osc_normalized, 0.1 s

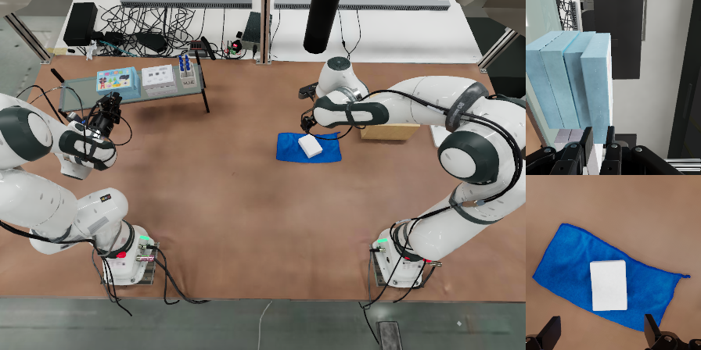R 448 -211 170, 0 0 -100, 44 -90 0, 88. L 519 583 256, 98 -22 0, 0 0 100, 20. Camera -204 25 1159, 40 -2 -91, 1 -100 2

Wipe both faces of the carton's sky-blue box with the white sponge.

[0.000, 0.000, 0.000, 0.000, 0.000, 0.000, -0.99, 0.010, 0.003, -0.004, 0.000, 0.000, 0.000, 1.00]
